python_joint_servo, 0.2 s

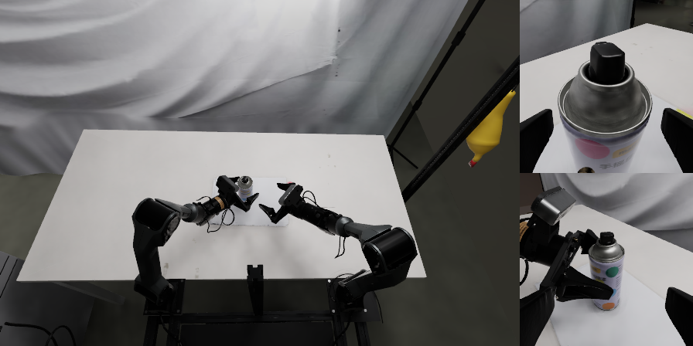R joints 25 85 -26 -38 -41 21, 298 -59 163, 59 74 -33, 78 -63 -1, 99. L joints -29 112 -39 22 -48 -10, 369 36 102, 67 -66 -34, -70 -71 0, 99. Camera -172 -18 1039, 54 0 -84, -1 -100 -1
right.servo_j([0.429, 1.491, -0.460, -0.668, -0.724, 0.372])
right.gripper.move(0.099)
left.servo_j([-0.507, 1.953, -0.679, 0.392, -0.841, -0.173])
left.gripper.move(0.099)

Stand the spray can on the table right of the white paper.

right.gripper.move(0.100)
left.servo_j([-0.503, 1.944, -0.670, 0.392, -0.839, -0.174])
left.gripper.move(0.100)
